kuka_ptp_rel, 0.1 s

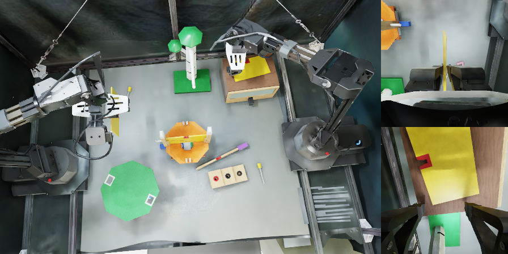R joints -49 13 5 -1 73 137, 306 -195 124, -1 -3 -100, -100 8 1, 60. L joints 19 -15 14 1 92 110, 106 214 253, 1 2 -100, 1 100 2, 4. Camera -184 -12 1019, 28 -1 -96, -9 -100 -1

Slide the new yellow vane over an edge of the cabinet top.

R: PTP_REL {A1 0.04, A2 0.12, A3 0.37, A4 -0.01, A5 -0.48, A6 0.04}
R: GRIP(61.6)
L: GRIP(0.0)
